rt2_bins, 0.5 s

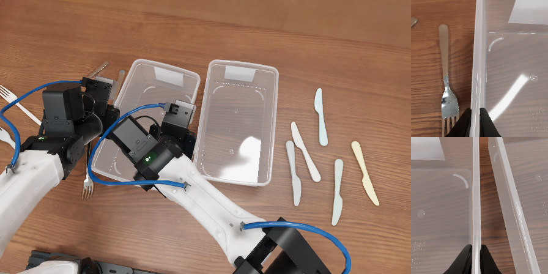R 358 94 98, 67 -11 -74, -15 -99 2, 8. L 382 270 98, 67 -9 -74, -12 -99 2, 8. Camera 141 3 754, 30 5 -95, 17 -99 0

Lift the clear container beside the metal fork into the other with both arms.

0 129 128 203 129 128 126 252 128 127 204 125 129 129 253
